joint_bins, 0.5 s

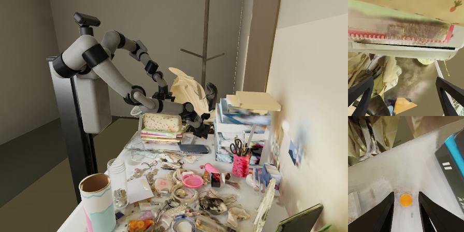R joints -28 -16 -32 -47 -18 34 -34, 557 126 14, 28 49 -83, 88 -47 3, 33. L joints -55 72 -74 -140 -6 58 -58, 314 179 172, 1 0 -100, -100 0 -1, 89. Camera 485 -963 539, -9 94 -34, 100 10 0

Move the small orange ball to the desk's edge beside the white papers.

128 126 129 130 126 128 128 27 128 128 128 128 128 128 128 252
